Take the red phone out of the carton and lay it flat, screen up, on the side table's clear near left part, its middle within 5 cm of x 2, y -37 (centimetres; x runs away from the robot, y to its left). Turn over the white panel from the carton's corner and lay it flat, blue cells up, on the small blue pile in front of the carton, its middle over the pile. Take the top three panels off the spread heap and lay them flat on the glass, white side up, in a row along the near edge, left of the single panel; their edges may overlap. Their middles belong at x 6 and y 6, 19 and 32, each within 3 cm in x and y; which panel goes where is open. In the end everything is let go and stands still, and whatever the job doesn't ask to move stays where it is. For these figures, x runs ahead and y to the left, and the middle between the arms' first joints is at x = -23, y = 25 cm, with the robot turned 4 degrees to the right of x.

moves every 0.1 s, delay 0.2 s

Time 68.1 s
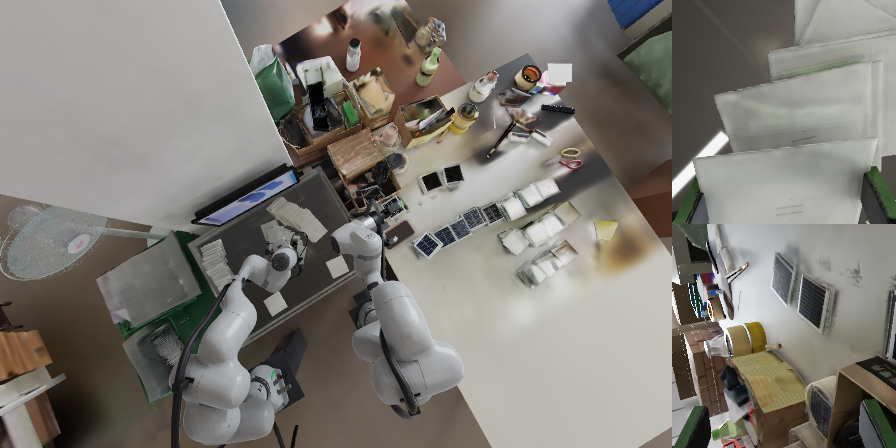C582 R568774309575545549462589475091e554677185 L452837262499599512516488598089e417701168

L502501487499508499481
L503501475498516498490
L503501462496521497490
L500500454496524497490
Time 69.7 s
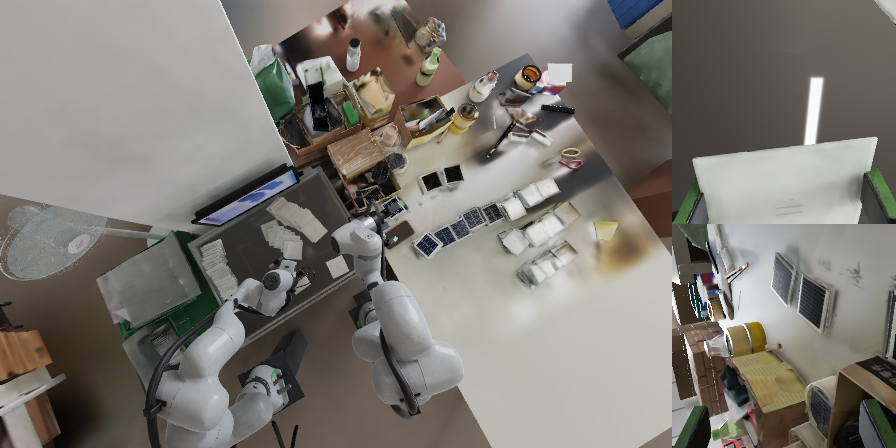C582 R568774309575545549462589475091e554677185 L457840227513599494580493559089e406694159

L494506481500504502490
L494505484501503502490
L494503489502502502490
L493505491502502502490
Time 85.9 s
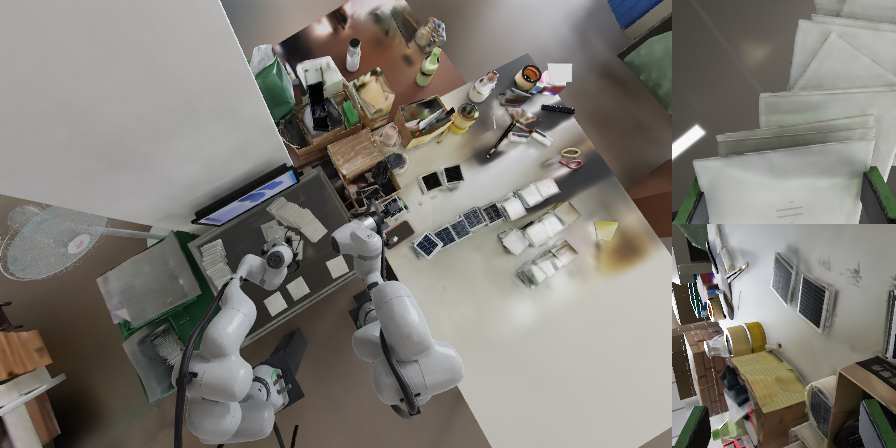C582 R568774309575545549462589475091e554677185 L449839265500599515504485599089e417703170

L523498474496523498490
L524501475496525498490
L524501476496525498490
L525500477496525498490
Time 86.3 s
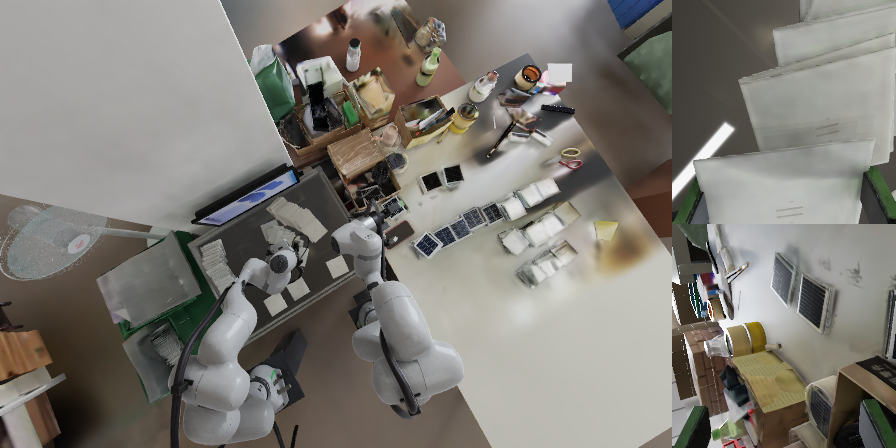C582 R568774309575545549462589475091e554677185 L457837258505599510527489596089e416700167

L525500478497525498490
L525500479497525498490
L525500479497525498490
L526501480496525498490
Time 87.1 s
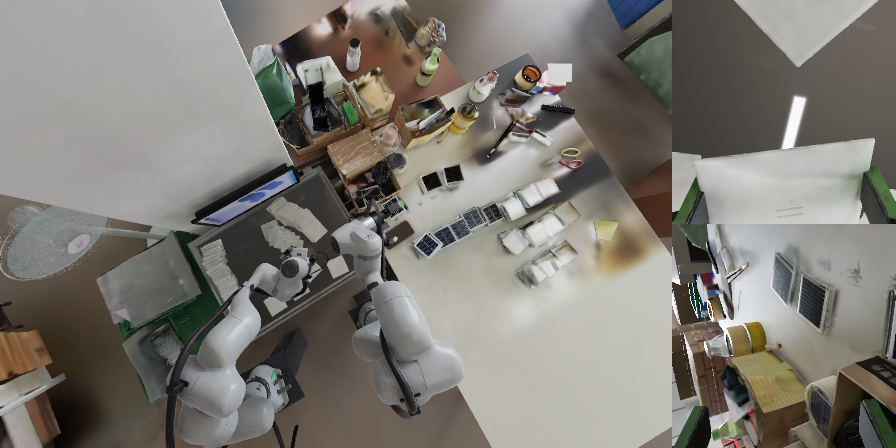C582 R568774309575545549462589475091e554677185 L472837242509600497572496569089e415699167

L516510495499510497490
L512514498499506498490
L511516499500504498490
L511516500500503499490
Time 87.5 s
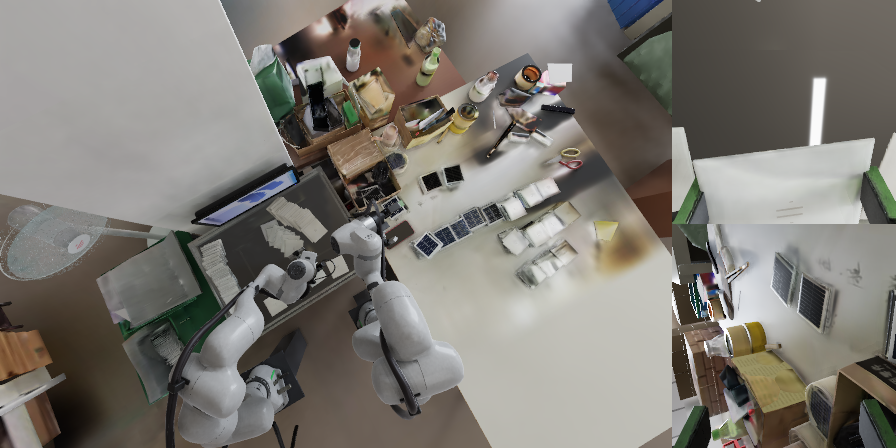C582 R568774309575545549462589475091e554677185 L477838237510599493582496557089e415700167

L511515502
L509511505
L507511508
L505512510503500499490
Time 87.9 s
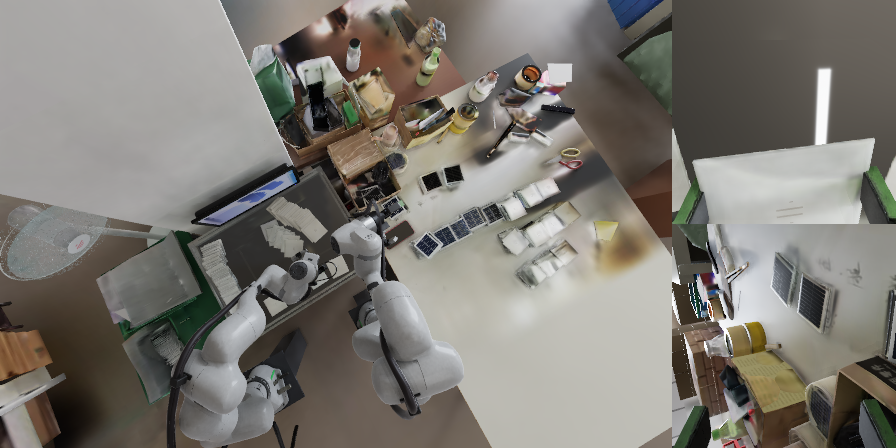C582 R568774309575545549462589475091e554677185 L479841234510599490583497555089e416702169

L505514510503500499490
L505515511504500499490
L505513512504500499490
L505511513504499499490
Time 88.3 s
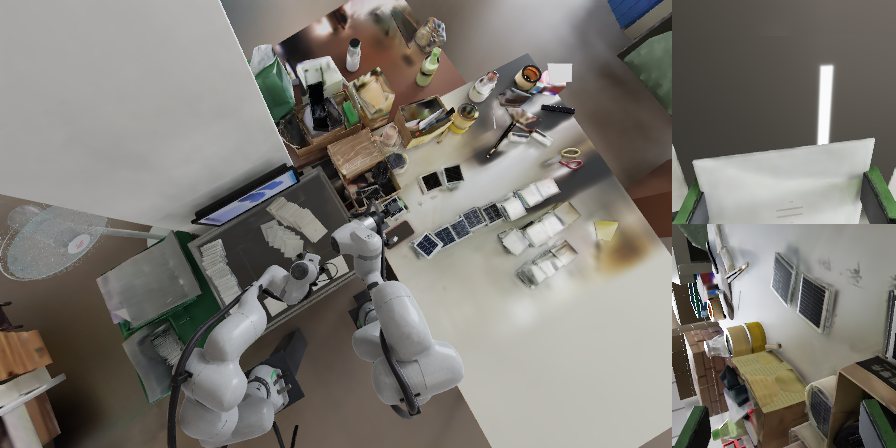C582 R568774309575545549462589475091e554677185 L480843233510599489584497555089e416702170

L505508513504499499490
L505507514504499500490
L505507514505499500514
L505506514505499500500
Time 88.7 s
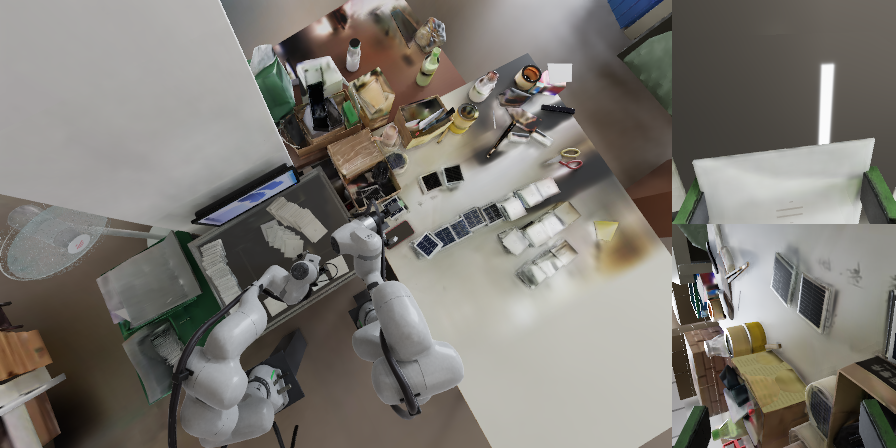C582 R568774309575545549462589475091e554677185 L480844232510599488584498555089e416703170

L505506512503499499500
L504504509
L502503506
L501502503
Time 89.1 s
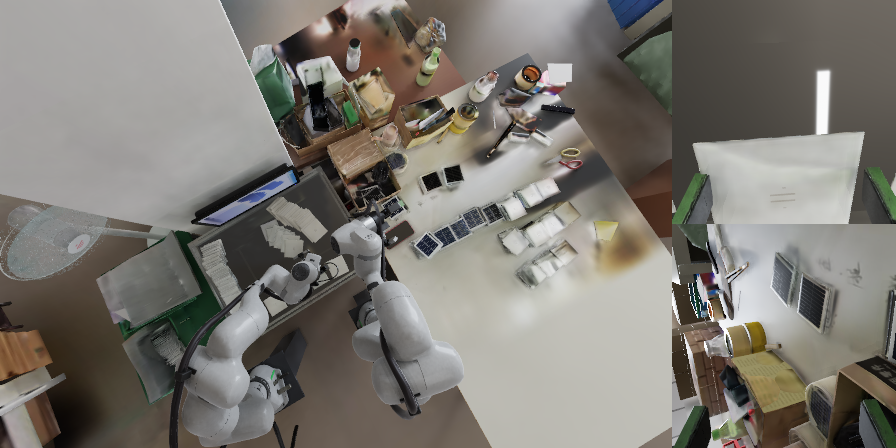C582 R568774309575545549462589475091e554677185 L481845235511599492584495554091e417704171

hold
hold
hold
hold
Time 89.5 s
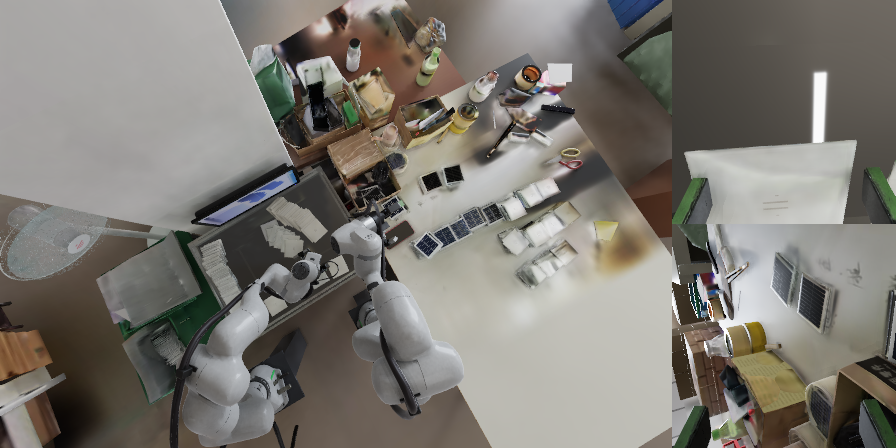C582 R568774309575545549462589475091e554677185 L481845236511599492583495555091e416704171

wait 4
L499485499
L499470499
L495449496
L490431492
L481419486
L475415480499502503500
L477437477499502504500
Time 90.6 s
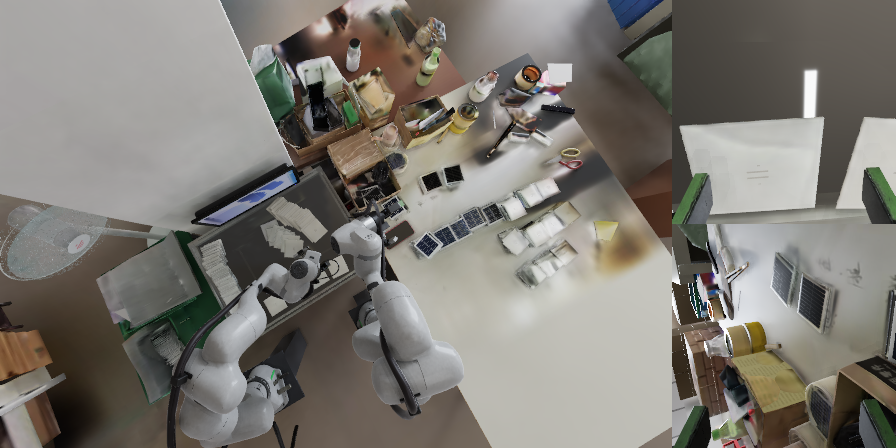C582 R568774309575545549462589475091e554677185 L483832239515599494582492556091e416699166

L476440474499502505500
L477439472498502504500
L481453475498502503500
L482468479498502503500
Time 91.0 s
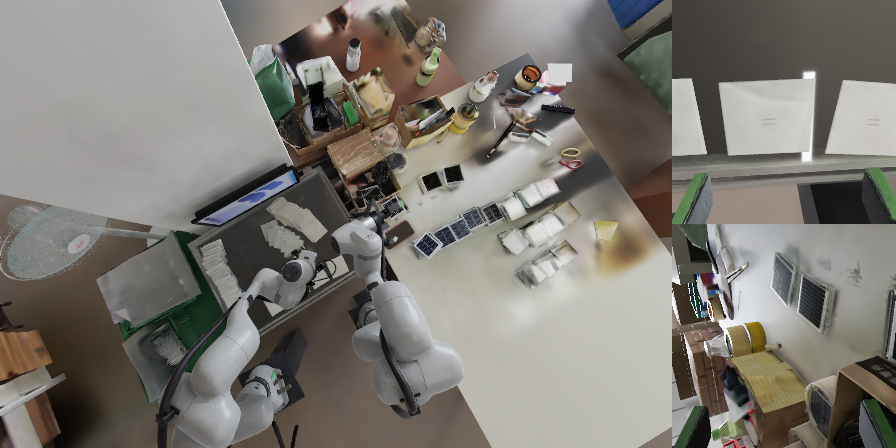C582 R568774309575545549462589475091e554677185 L479813237514599494582492557091e416689154

L486484480498503503500
L491494481497503502500
L493497483497502501500
L493496484497502501500
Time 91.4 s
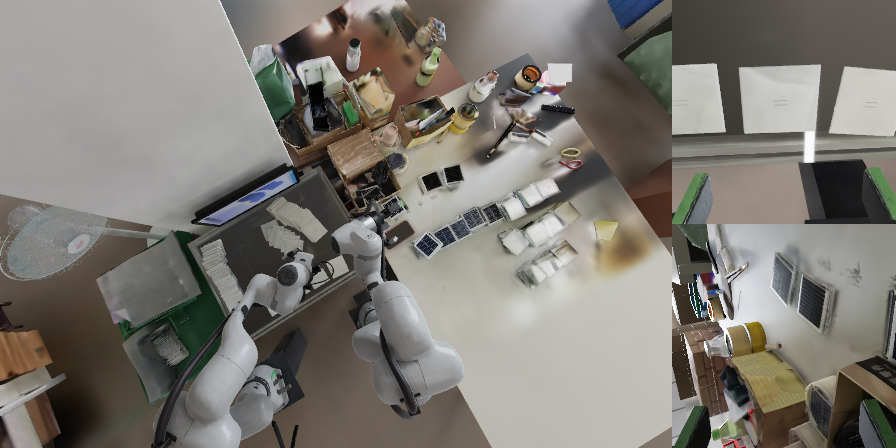C582 R568774309575545549462589475091e554677185 L476806236512599495582493556091e418685146

L494495488
L495494492
L497495496
L499497498
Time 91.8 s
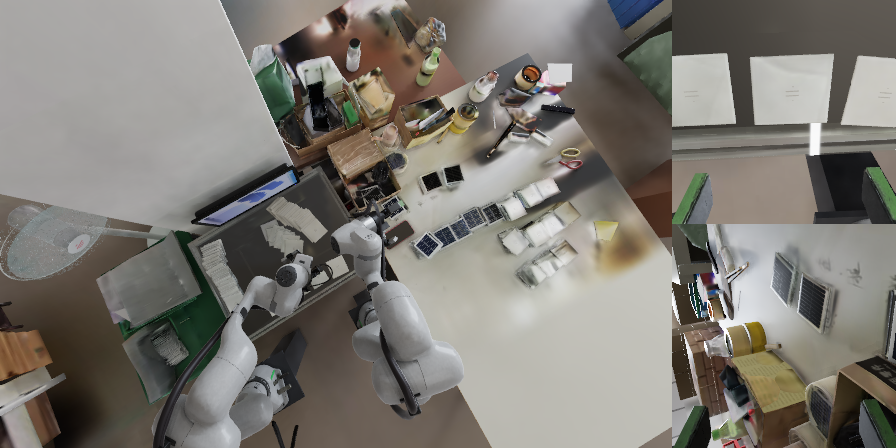C582 R568774309575545549462589475091e554677185 L475806232511599492583495555091e418684144

hold
hold
L501502502
L501502502
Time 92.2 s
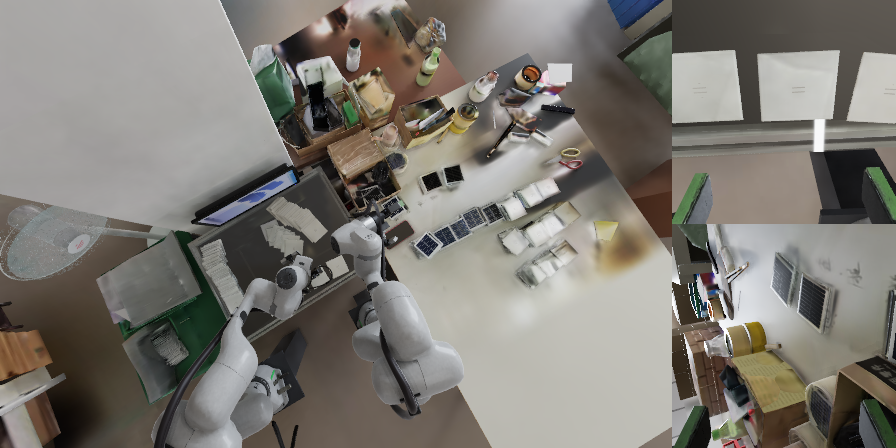C582 R568774309575545549462589475091e554677185 L474805231510599493583495555091e419683142

L502501502
L502501502
L502501502
L502501502
L502501502
L502501502
L502501502
L502500502
L501500503
L501499503
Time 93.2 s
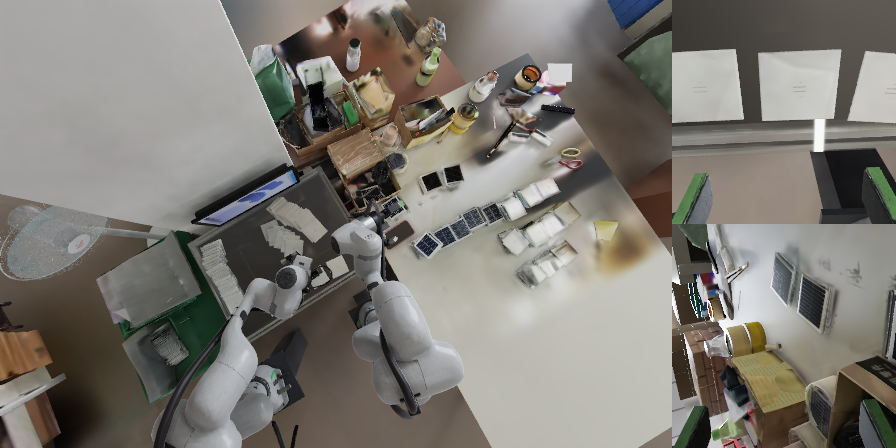C582 R568774309575545549462589475091e554677185 L474805231511599492583495555091e419683143

L501499502
hold
hold
hold
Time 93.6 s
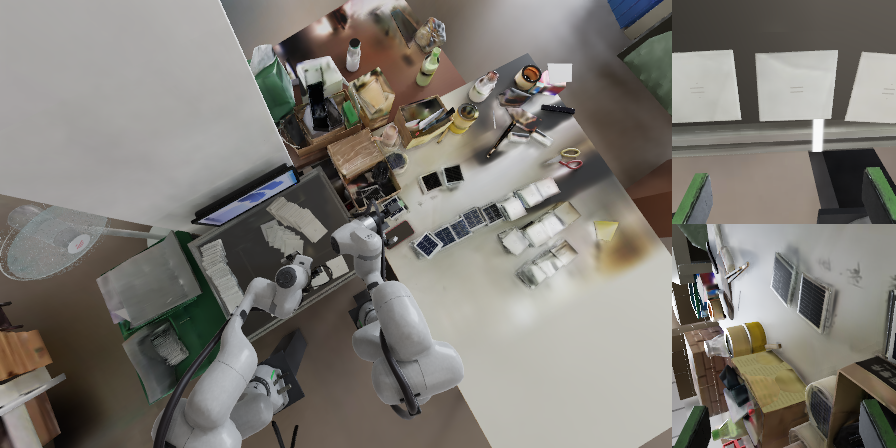C582 R568774309575545549462589475091e554677185 L475805232511599492583495555091e419684143

hold
hold
hold
hold
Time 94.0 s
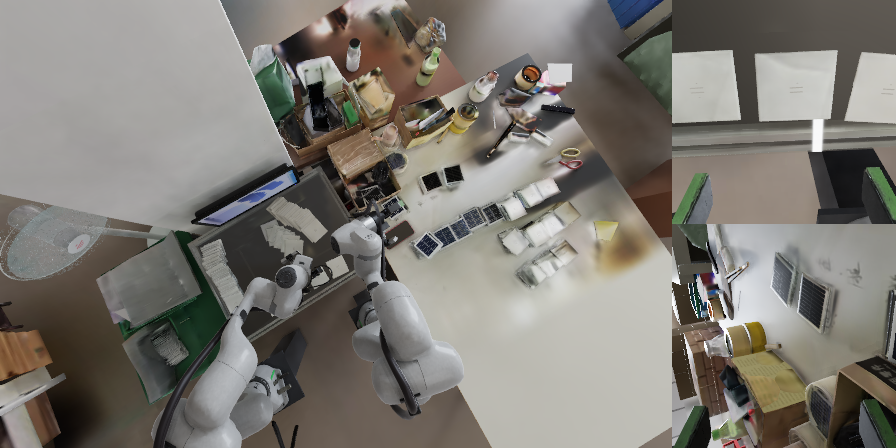C582 R568774309575545549462589475091e554677185 L475805232511599492583495555091e419684143

done
